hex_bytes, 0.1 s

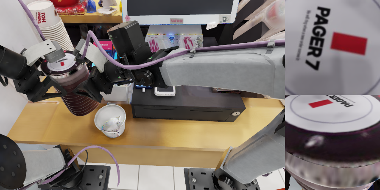R -178 312 308, -93 36 11, 11 -2 99, 89. L -249 303 288, 38 87 32, 61 2 -79, 89. Camera 561, -2 79 62, 100 2 0

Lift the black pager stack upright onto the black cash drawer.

7DD80A74679F8008312B888786483F7DA8028581ED
